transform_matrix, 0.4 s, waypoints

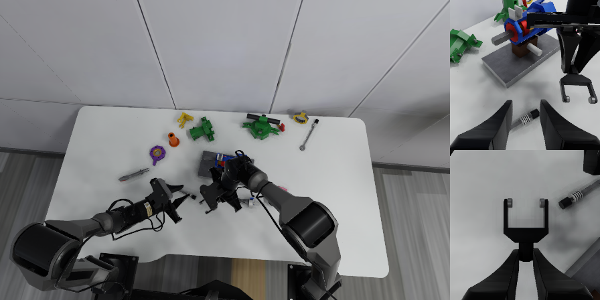R 247 -10 63, -19 25 -95, 80 59 0, 16. L 253 112 88, 52 -65 -56, -78 -62 -1, 33. Camera 58 -45 958, 38 3 -92, 5 -100 -1
right matrix: -0.563 0.804 -0.189 0.247 0.764 0.594 0.252 -0.010 0.315 -0.003 -0.949 0.063; gripper: 0.016
left matrix: 0.346 -0.782 0.519 0.253 -0.440 -0.623 -0.646 0.112 0.829 -0.005 -0.560 0.088; gripper: 0.033

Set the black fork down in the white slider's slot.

right matrix: -0.040 0.985 -0.167 0.267 0.909 0.105 0.402 0.002 0.414 -0.136 -0.900 0.130; gripper: 0.000
left matrix: 0.346 -0.782 0.519 0.254 -0.440 -0.624 -0.646 0.113 0.829 -0.005 -0.560 0.088; gripper: 0.034
